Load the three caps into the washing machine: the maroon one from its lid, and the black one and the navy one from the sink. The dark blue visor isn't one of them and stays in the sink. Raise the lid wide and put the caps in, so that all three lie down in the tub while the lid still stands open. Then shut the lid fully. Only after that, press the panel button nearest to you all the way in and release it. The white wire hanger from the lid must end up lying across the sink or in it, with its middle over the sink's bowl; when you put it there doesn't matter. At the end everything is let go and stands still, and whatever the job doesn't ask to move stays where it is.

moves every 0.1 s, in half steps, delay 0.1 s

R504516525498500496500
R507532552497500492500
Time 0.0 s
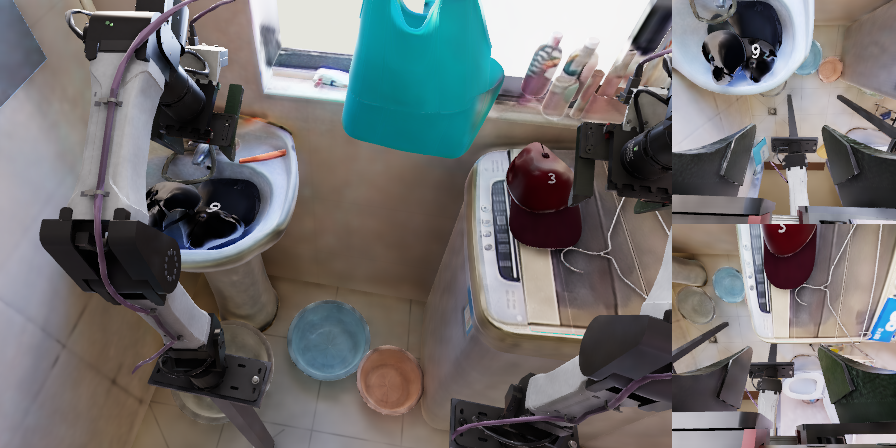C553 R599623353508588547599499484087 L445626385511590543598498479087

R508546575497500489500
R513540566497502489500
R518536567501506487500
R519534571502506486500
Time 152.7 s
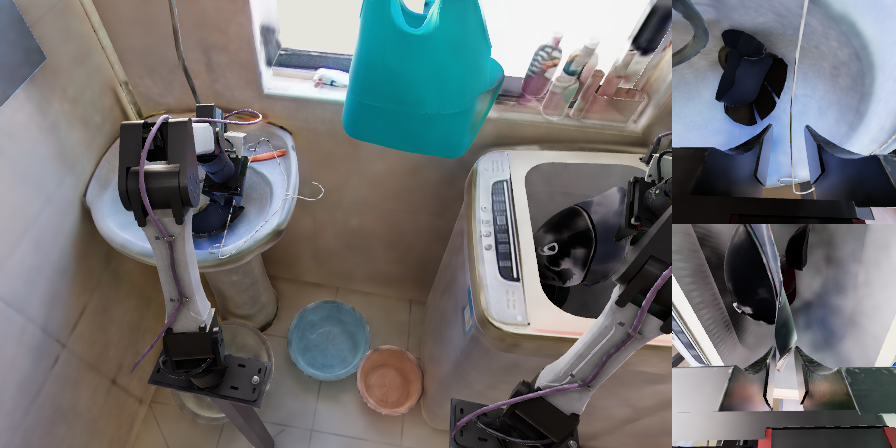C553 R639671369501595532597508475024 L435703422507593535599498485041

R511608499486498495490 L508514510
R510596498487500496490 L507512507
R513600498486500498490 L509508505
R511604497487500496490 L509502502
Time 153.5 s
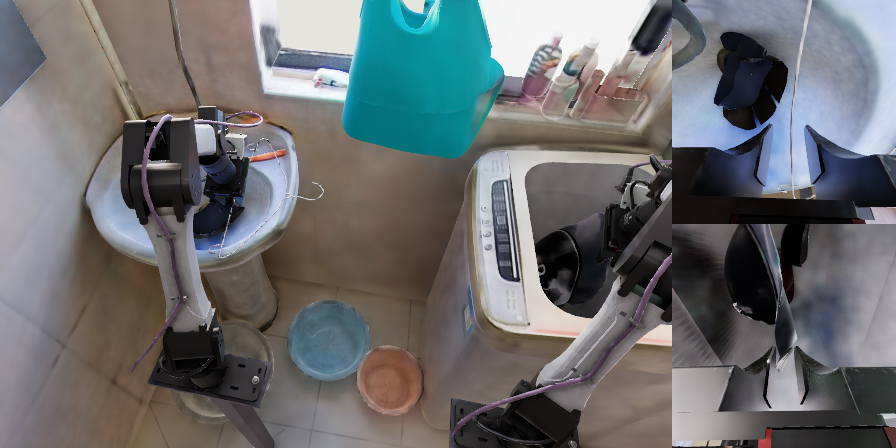C553 R640694370500597526597507475024 L435705423507593535599498486041

R508616491484498497490 L504500501
R502602486484500499490
R500604482486500498490 L499500499500500500460
R502602483487498496490 L499502499500500500460
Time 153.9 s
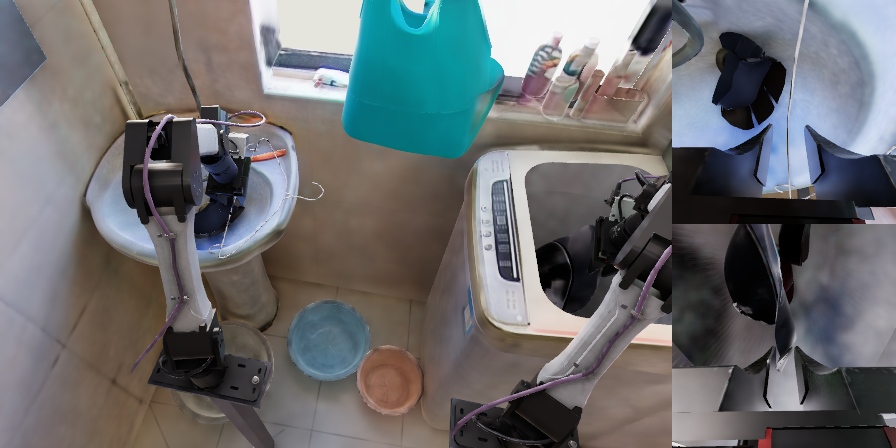C553 R641705370499597523597506475024 L436705423506593535599498487021

R503616484487498496490 L499502499500500500479
R500602482486498498490
R499602480486500498490
R500604479489500498490
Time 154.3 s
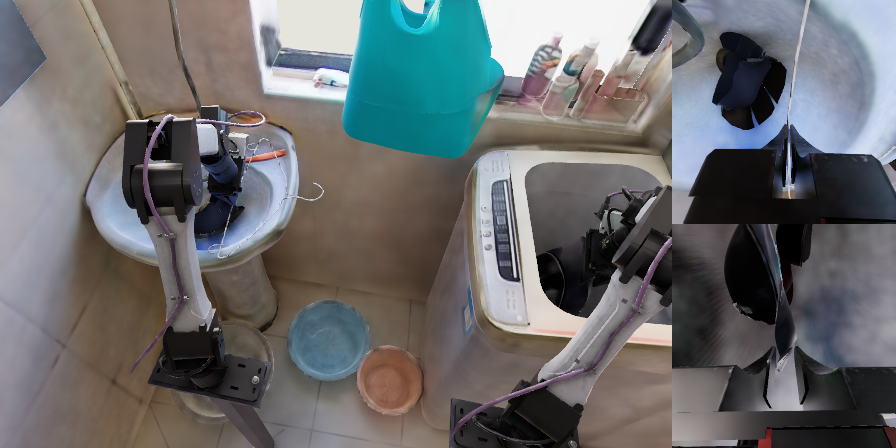C553 R642717370499598521597506475024 L436705423506593535599498487002

R502616480489500498490
R497600476487498499490
R497602470487498499490
R502600474491500498490
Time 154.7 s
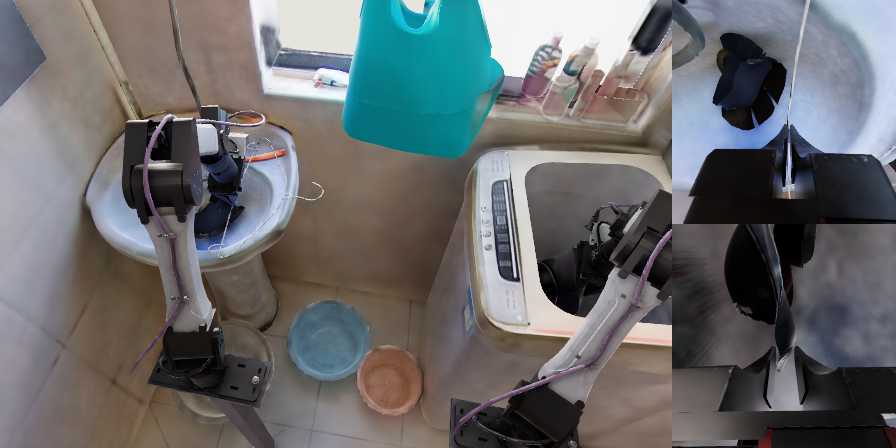C553 R643730370499598520597506476024 L436705423506593536599499487002

R506610476493500496490 L500502497
R502598474491500498490
R501590472491500498490
R506576476493500496490
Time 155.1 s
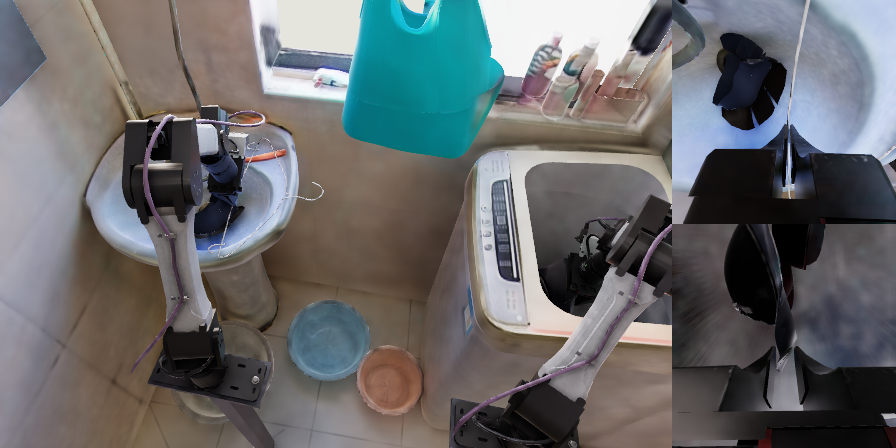C553 R642741370498598519597507476024 L436705423506593536599499487002

R509572478493500496490
R509572478493500496490
R509562478491502495490
R509556475491502495490
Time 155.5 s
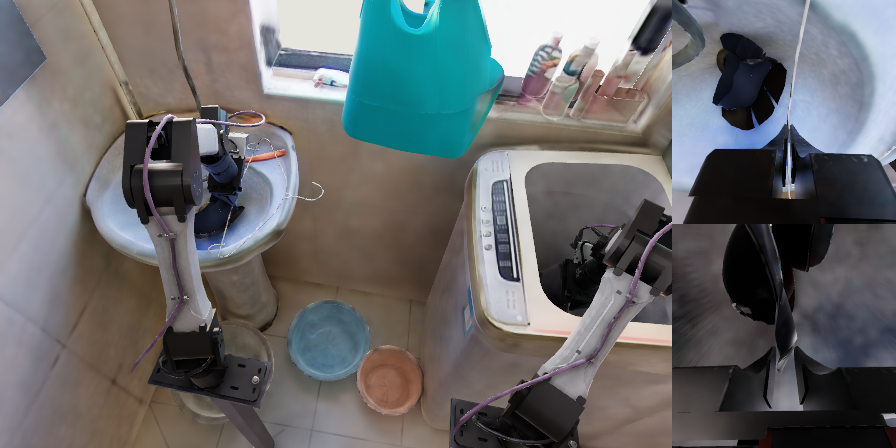C553 R642747370498598520597507476024 L436705423506593536599499487002

R509552475491502495490
R507552474491502495490
R507552474491502495490
R506552473491502495490
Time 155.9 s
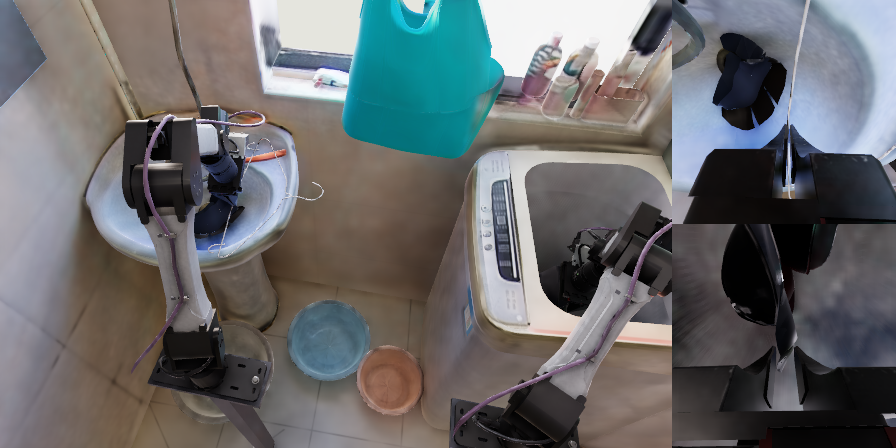C553 R642750371498598520597507476024 L436705423506593536599499487002

R506554473491502495490
R504550471490502496490
R504544471490502496490
R504538471490502496490
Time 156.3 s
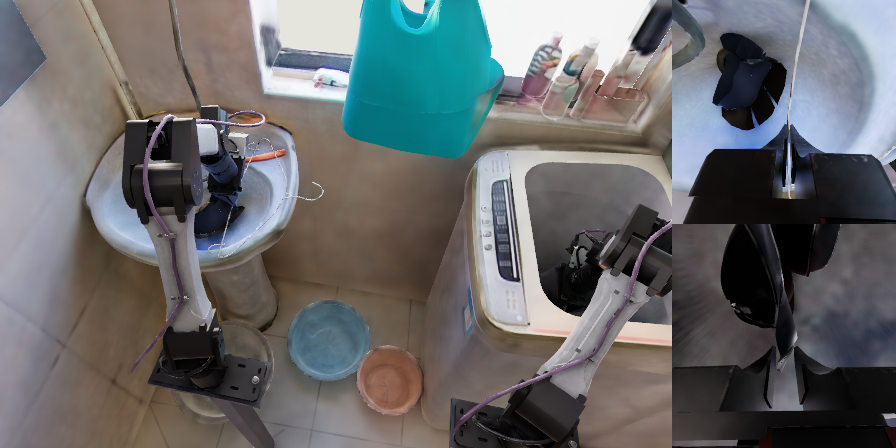C553 R643752371498598521597507477023 L436705423506593536599499487002

R504534469490502496490
R503534470490502496490
R503534470490502496490
R503530470490502496490
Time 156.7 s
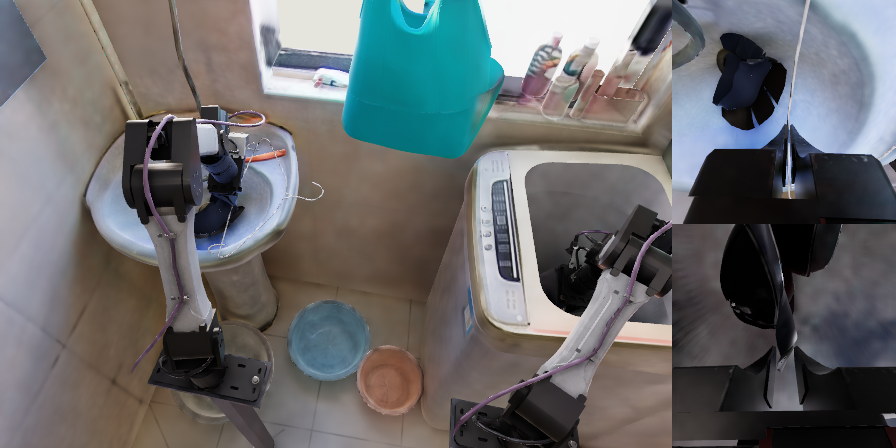C553 R642754371498598521597507477023 L436705423506593536599499487002

R504522471490502496490
R503512476491500498490
R503506481494500497490
R501502487
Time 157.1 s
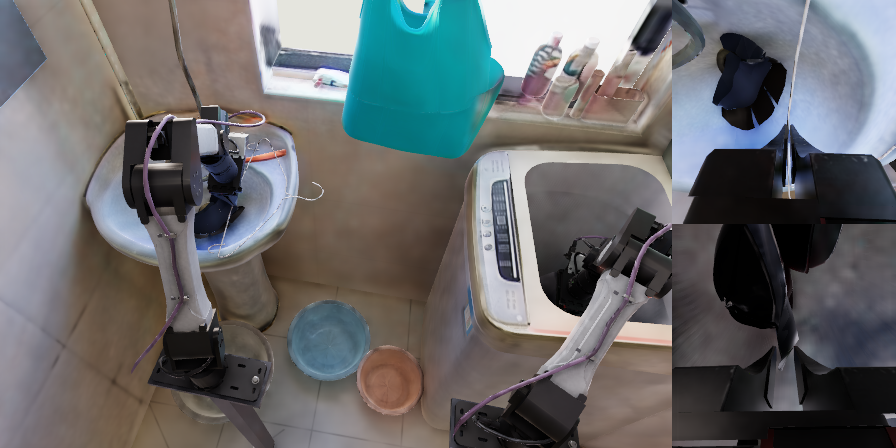C553 R643756369499598519597505476023 L436705423506593536599499487002

R499502489
R497502489
R495502490
R495502493
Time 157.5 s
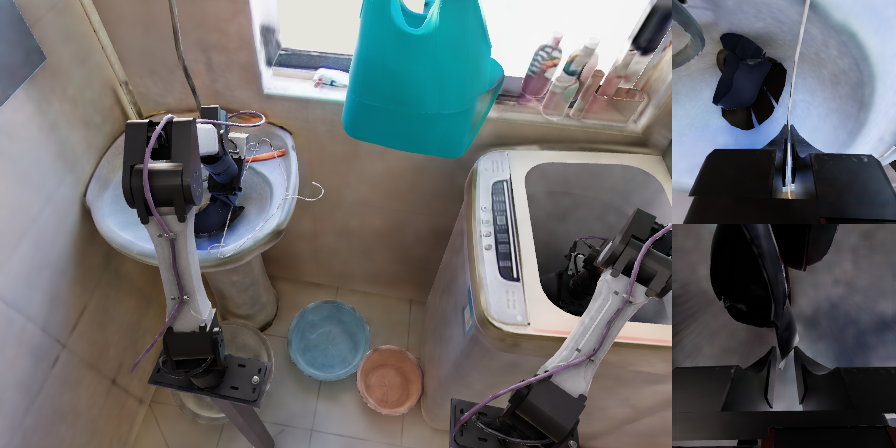C553 R643757368500598518597504476023 L436705423506593536599499487002

R497500497
hold
hold
R497498500499500501540 L493482499
R499498501499500501540 L483464501500502500498
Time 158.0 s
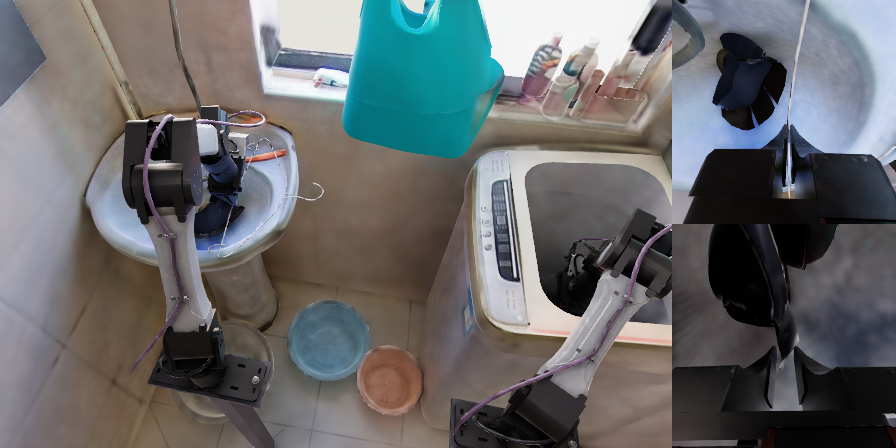C553 R644757367501599517597503476028 L436705423506593536599499487002

R496498502500500503540 L467458500500512500498
R490498508503500506510 L453452504501522501498
R488498511503500506505 L437452505503534500498
R488498511503500506500 L434456508504546498498
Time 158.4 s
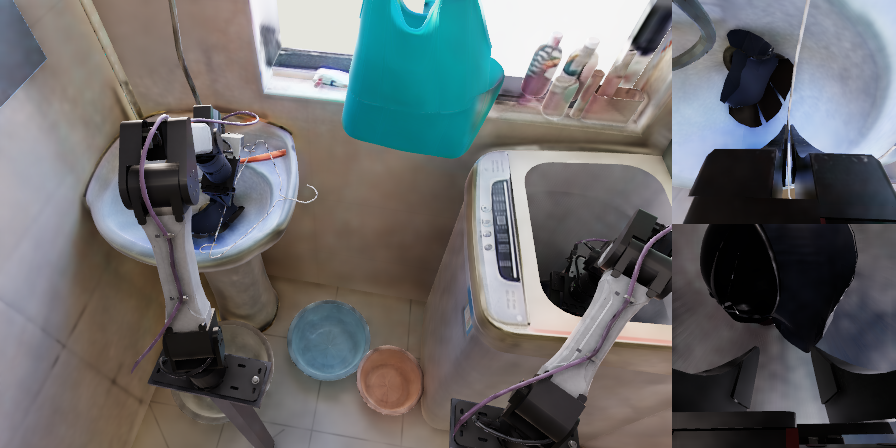C553 R645757366503599516597501476069 L429704422506594534598500482002

R489468509 L447466508504546496498
R489438509 L461476508504544496498
R492422509 L478488504501538496498
R497394516 L489498503500530494498
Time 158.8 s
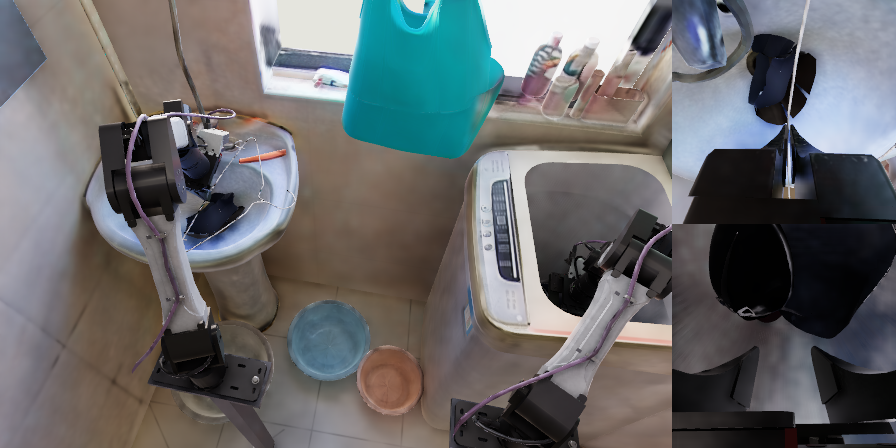C553 R643755364500599512597503475069 L420702423511593534594501466002

R504376525510500498500 L493500507500522494498
R503376524508500500500 L493498510503516494498
R493380520507500501500 L493500510503512494498
R482384516 L494500513503508494498
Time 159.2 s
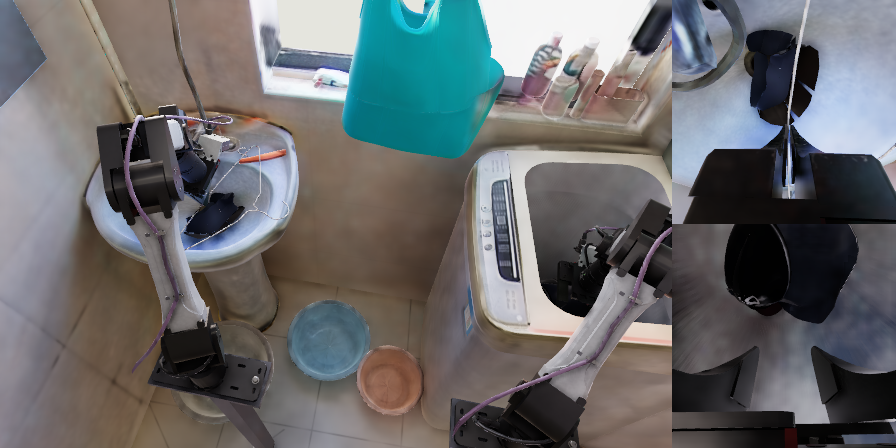C553 R645740366502599515597502476069 L418705422514594531591500459002

R475384513 L494504513504508496498
R477406514 L495498514504506496498
R475404515 L496496513503506497498
R474402514 L498496511
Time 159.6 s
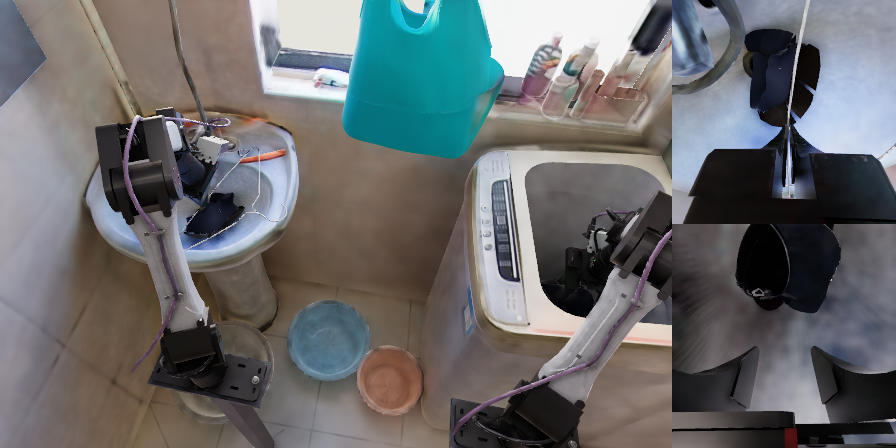C553 R643729367502599515597502476069 L418706422516594531591498458002

R471386514 L498494511
R478400518506502500500 L498494509
R481394518508504500500 L498494509501504499538
R482390516508506500500 L498492509501502499538
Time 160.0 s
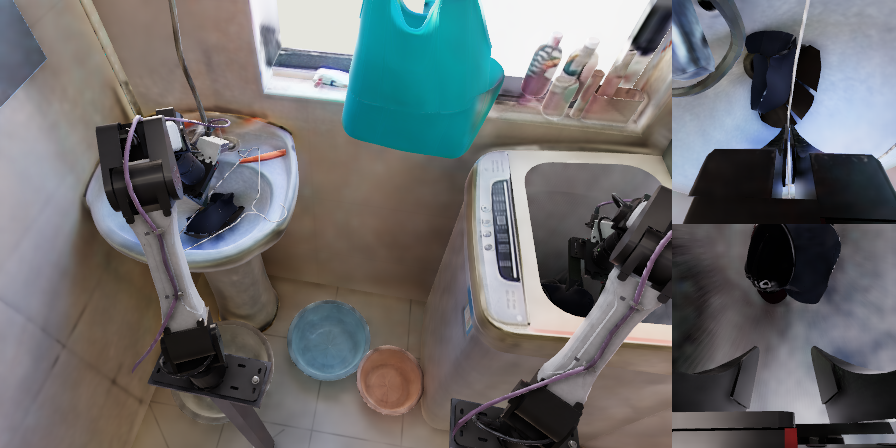C553 R640718367501599514597503477069 L418706423516594531590499457012

R480378517510506501500 L499492507503502497528
R486392522511506499500 L500490503
R487388520515506498500 L504494498
R482386514517510499500 L504496498
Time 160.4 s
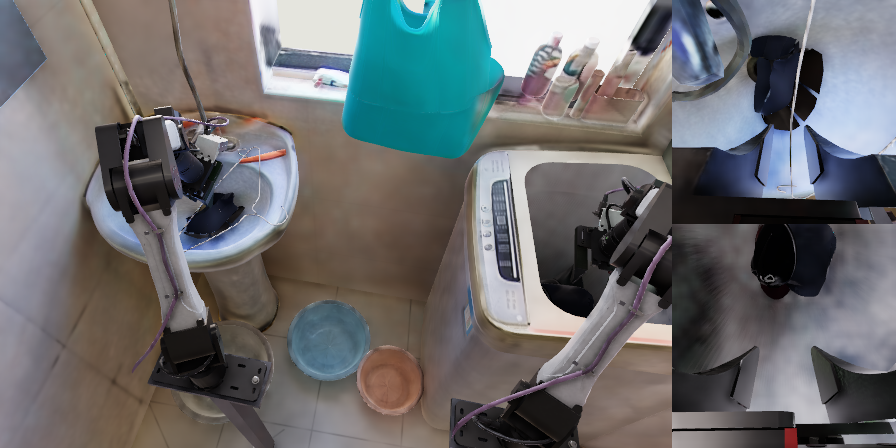C553 R639707367501599515597503475069 L417706424517593532590498456040

R479376508518512500500 L504496498
R482396511517510499500 L503496500
R482380502524514500500 L497466489
R480364493528520501500 L490434478
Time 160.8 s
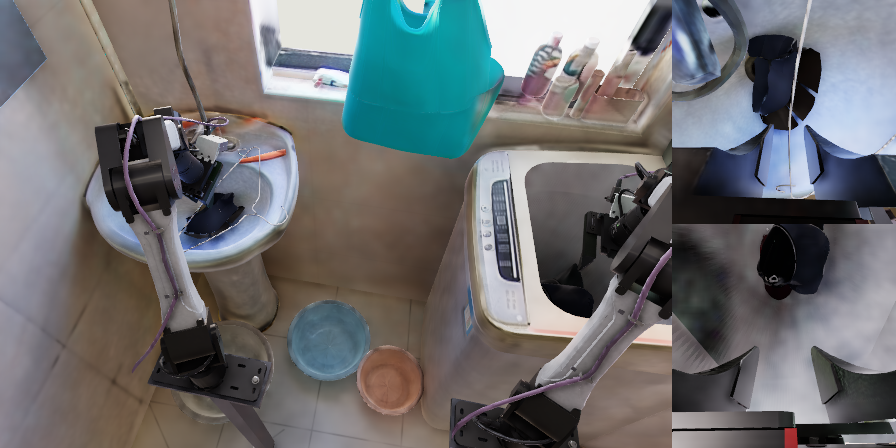C553 R637695366502598520596504471069 L418706423518593531590497456040

R478336483537526504500 L494404465504496501500
R477324471543532504500 L497376459509492502500
R475332462544534505500 L514364445513488501500
R470346459541534508500 L530378425510484498500
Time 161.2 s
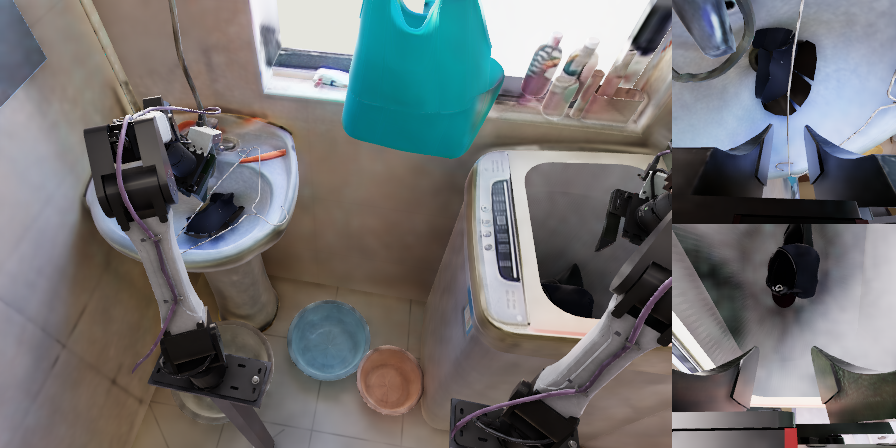C553 R636670363508593537591508460069 L416690420517592536590500457040

R470356459537528504500 L542394409505478494500
R472360459535524500500 L546400410504476493500
R477360457532518491500 L547400413507474493500
R484354456532514483500 L547400416507472493500
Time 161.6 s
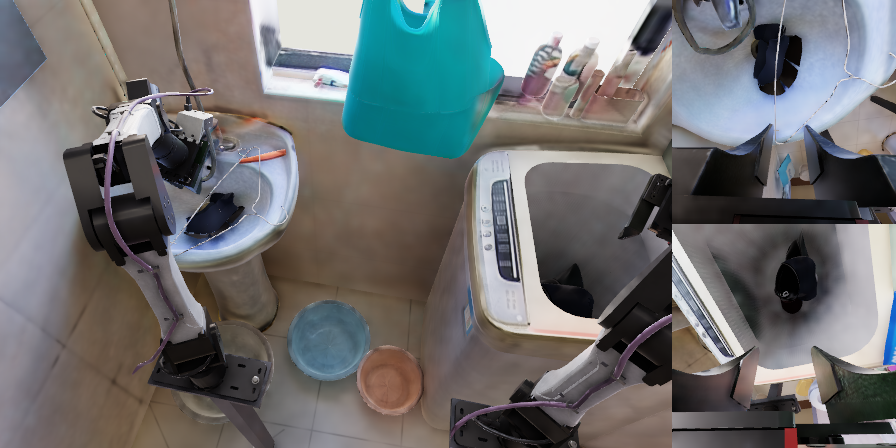C553 R634653355513587548585515450069 L421672407515589543594501466040

R491352454530508473500 L549402413505472494500
R495354449527504467500 L548404411505472494500
R496368448521498465500 L532444432498478496500
R499380448516492461500 L513478455496482499500
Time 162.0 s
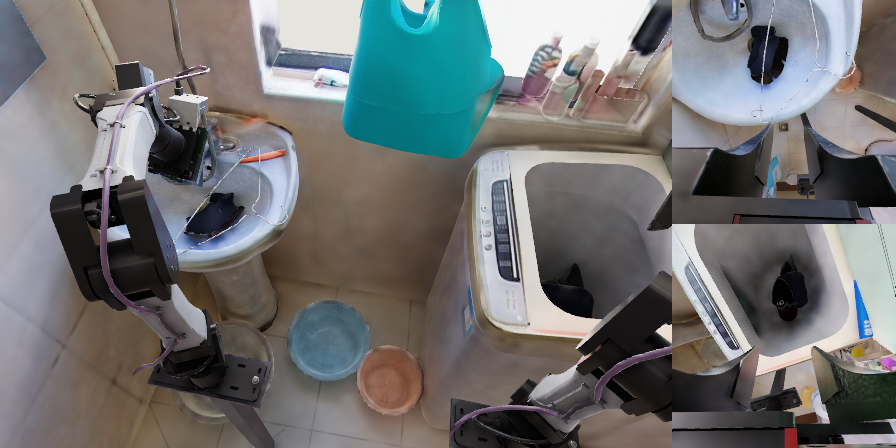C553 R634634346526579555584509447069 L429655396514586550597499474040

R498400458511490464500 L502506477492486500500
R498404458509488460500 L497510489494488503500
R501398455508486456500 L495508493497490503500
R502404456508486456500 L497506494499492504500
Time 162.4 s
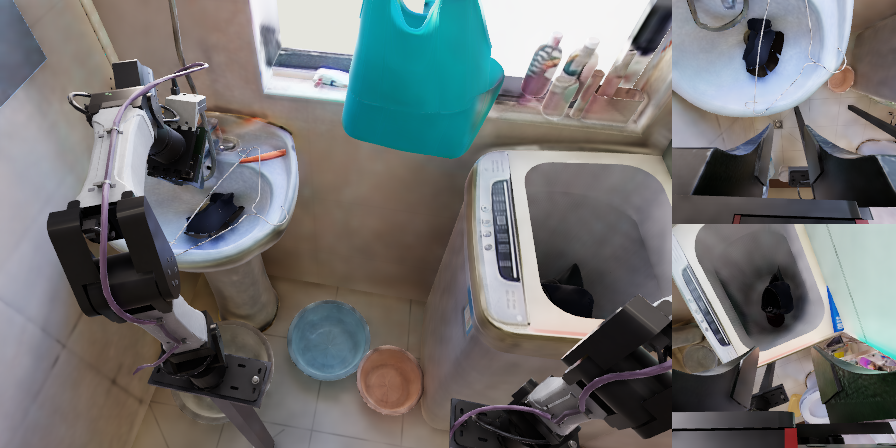C553 R635624339535575556586498449069 L429655394514587548597497477040

R502396453508486453500 L497506494499494504500
R499396453507484450500 L497502497
R499402459506484454500 L496496502
R501398457506484452500 L497494503
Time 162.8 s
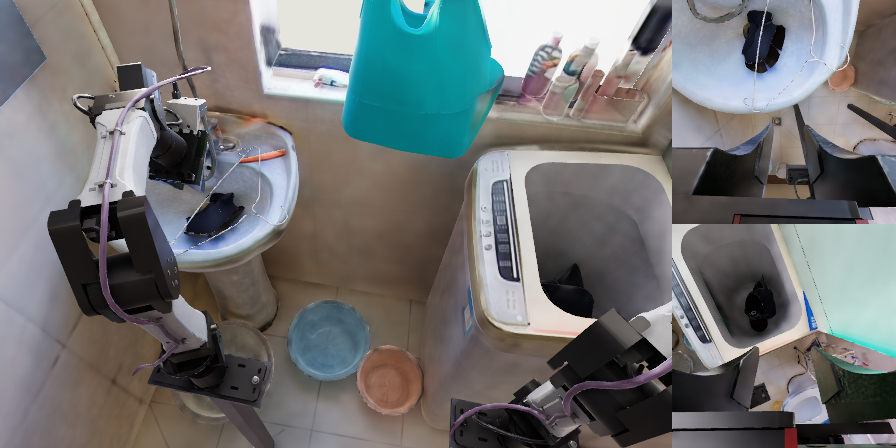C553 R637614330546568557586482452069 L429656393512588546598497480040

R501394457507482450500 L499494504
R499404462508484453500 L500494506
R507402463510484456500 L500496506
R512404465512482457500 L500498506
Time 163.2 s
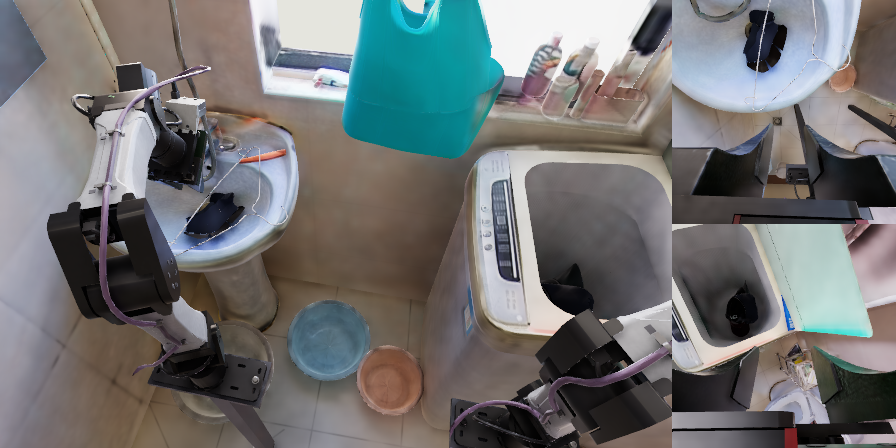C553 R640605322554560559584469455069 L429656392511588547598498480040

R518408468515484460500 L500498506
R522426482515484468500 L500498506
R525440496516482474500 L500498506
R527446500514484478500
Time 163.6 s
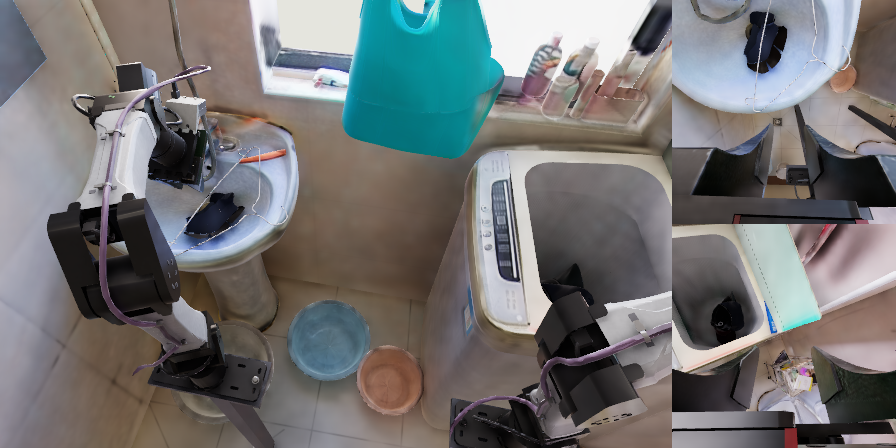C553 R645599315559552562581464454069 L429655393511587547598498480040

R523444502514486478500
R517440505514488475500
R512442505511490475500
R512442505511490475500
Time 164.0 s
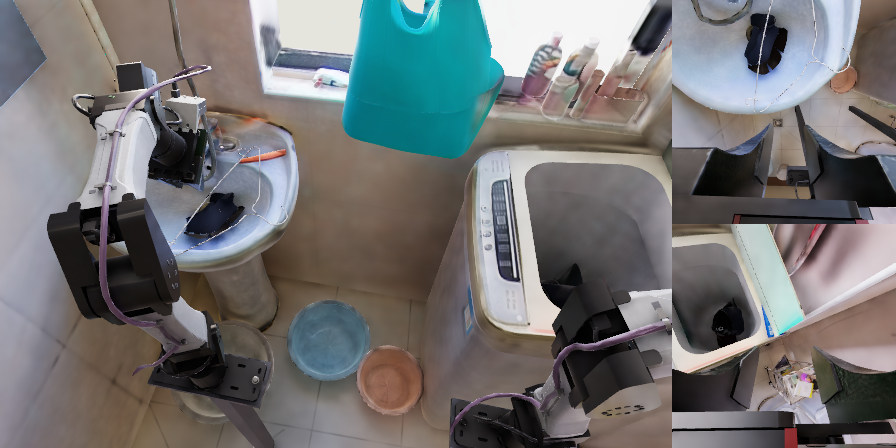C553 R648598313557549566582467453069 L429655393511587548598499480040

R514442505510490474500
R517444502510492474500
R516444503509492473500
R512444505507492474500
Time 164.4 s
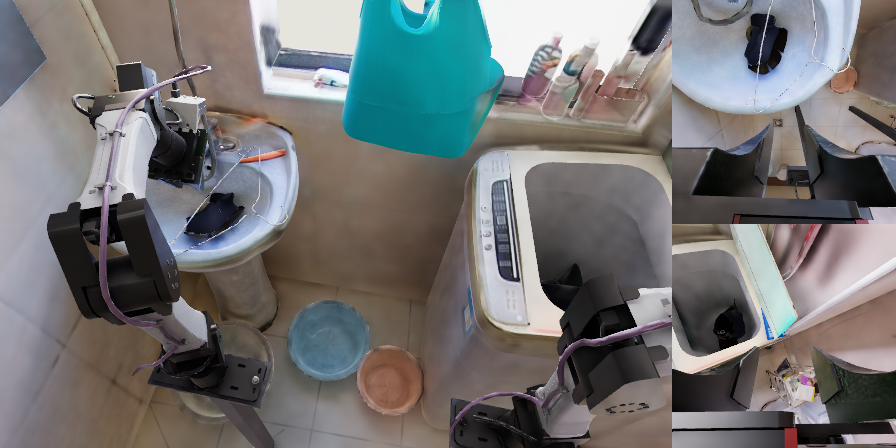C553 R650597312557547567582468453069 L429655393511587548598499480040

R509444508504492474500
R505446510504492474500
R502450507503494476500
R500452508503494476500
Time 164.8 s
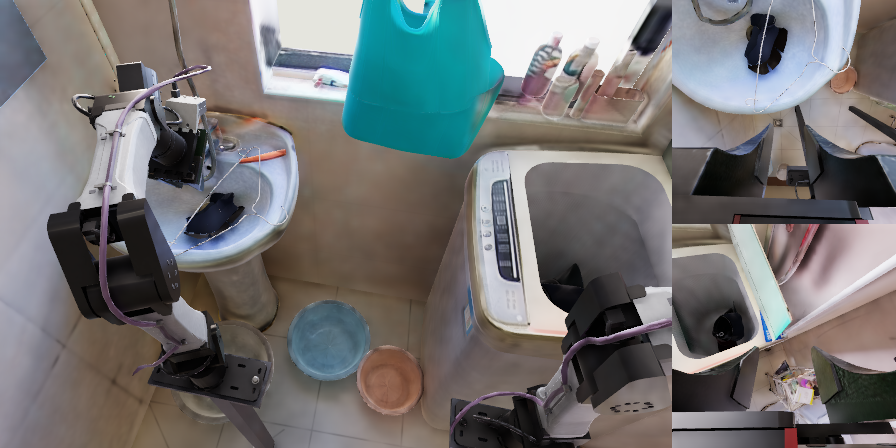C553 R651596312557546568582468453069 L429655393511587548598499480040

R502452507503494476500
R500454506502496477500
R499462504502498480500
R496472502501498487500
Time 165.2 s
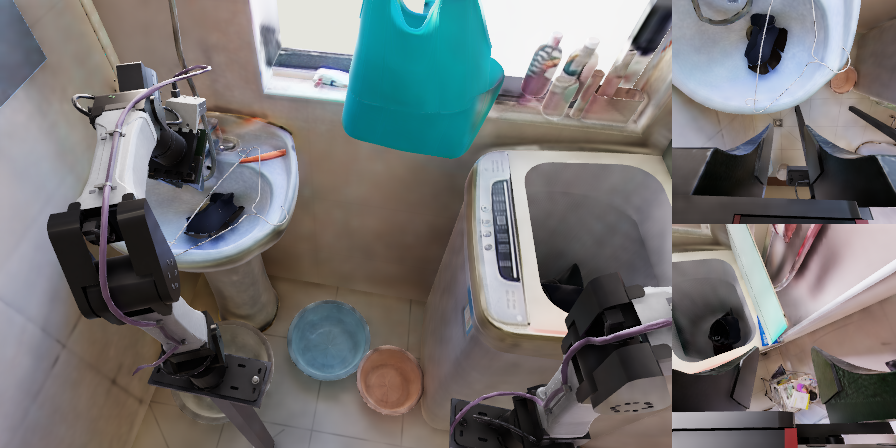C553 R652592313559541570581462454069 L429655393511587548598499480040

R494484500501500493500
hold
R501504499
R501508499
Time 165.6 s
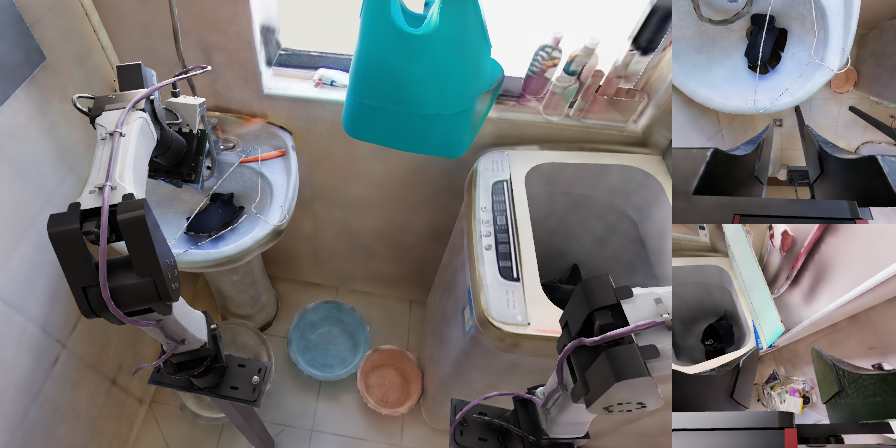C553 R652589313560537571579459455069 L429655393511587548598499480040

R501508499
R501508499
R501508499
R501508499
R501508499
R501508499
R501506499
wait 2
